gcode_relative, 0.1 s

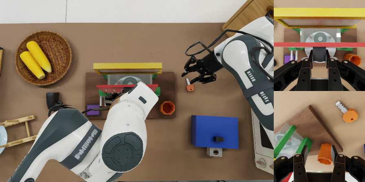R 637 -207 114, -29 51 -81, -57 -77 -28, 50. L 558 49 256, 40 3 -92, 0 -100 -3, 27. Camera 484 11 870, 13 1 -99, -1 -100 -1

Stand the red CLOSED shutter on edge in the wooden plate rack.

T1 G91 G1 X-1.4 Y-1.7 Z-1.8 A-0.9 B-1.1 C1.6 S49.8
T2 G91 G1 X-0.3 Y2.5 Z9.1 A-0.1 B-0.2 C0.4 S0.4
